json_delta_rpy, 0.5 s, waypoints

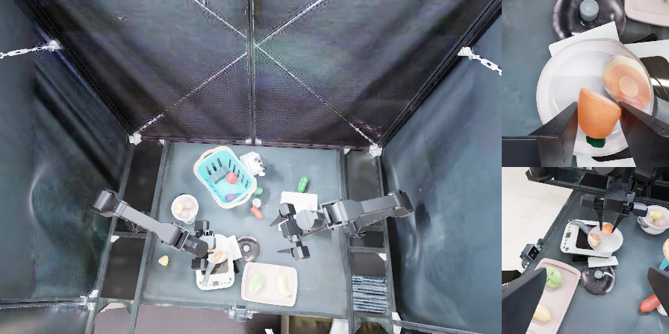R -93 -120 305, -22 75 -62, 96 28 0, 86. L -100 134 83, 0 -48 -87, -100 -2 1, 30. Camera -270 -59 1351, 38 3 -92, 3 -100 -2

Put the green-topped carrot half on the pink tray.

{"right": {"rotation": {"roll": 0.0, "pitch": -0.1, "yaw": 0.1}}, "left": {"position": {"x": -21.0, "y": -32.6, "z": 65.4}, "rotation": {"roll": -1.3, "pitch": 0.1, "yaw": -3.4}, "grip": 0.28}}
